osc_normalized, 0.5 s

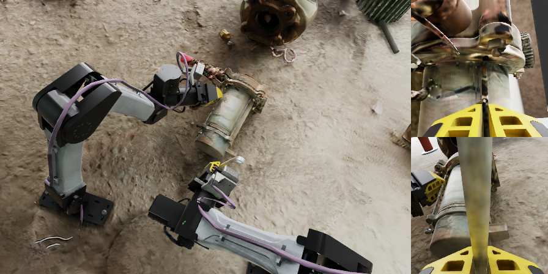R 195 -46 141, 96 -12 -24, -17 -96 -21, 8. L 431 21 110, 49 -85 -19, -15 -30 94, 5. Camera 0 -13 747, 40 4 -91, 30 -95 9

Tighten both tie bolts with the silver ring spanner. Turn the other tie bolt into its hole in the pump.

[-0.001, 0.000, -0.006, 0.001, 0.010, 0.000, 1.00, 0.042, -0.012, 0.001, -0.002, 0.006, -0.011, 0.99]
